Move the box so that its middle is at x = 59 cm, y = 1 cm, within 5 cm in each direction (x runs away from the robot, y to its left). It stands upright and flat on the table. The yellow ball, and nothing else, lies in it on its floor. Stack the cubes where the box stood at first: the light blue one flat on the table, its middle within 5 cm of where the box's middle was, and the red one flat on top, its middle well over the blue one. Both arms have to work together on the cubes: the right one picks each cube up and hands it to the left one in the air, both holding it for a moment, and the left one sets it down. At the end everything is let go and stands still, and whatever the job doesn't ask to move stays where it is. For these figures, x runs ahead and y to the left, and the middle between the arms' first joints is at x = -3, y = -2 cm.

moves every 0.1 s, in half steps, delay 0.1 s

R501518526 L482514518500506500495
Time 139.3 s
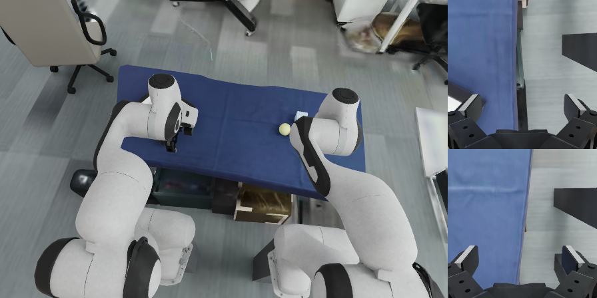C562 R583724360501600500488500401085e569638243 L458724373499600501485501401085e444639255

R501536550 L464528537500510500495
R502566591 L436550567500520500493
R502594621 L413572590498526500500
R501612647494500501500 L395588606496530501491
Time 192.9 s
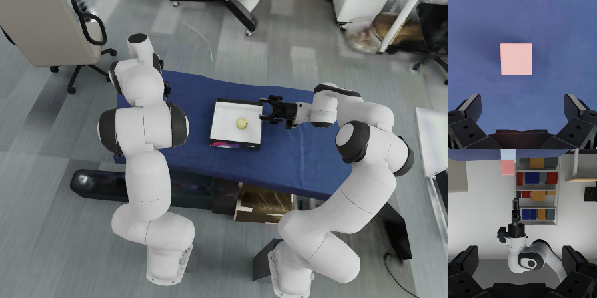C562 R543745429401499511489500401085e607665334 L426752447501600500600499491085e452646338

hold
hold
hold
hold
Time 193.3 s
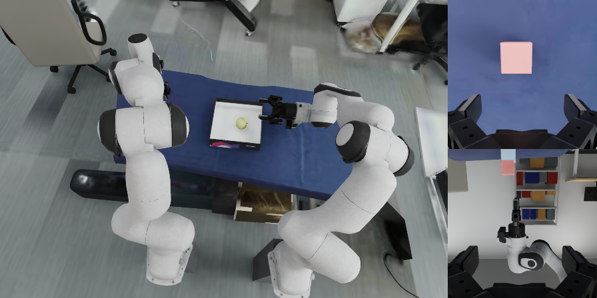C562 R543745429401499511489500401085e607665334 L426752447500600500600500491085e452646338

hold
hold
hold
hold
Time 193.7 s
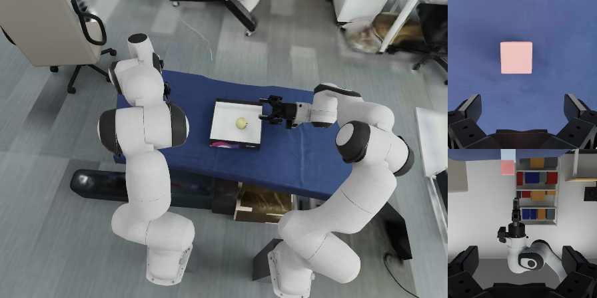C562 R543745429401499511489500401085e607665334 L426752447500600500600500491085e452646338

done
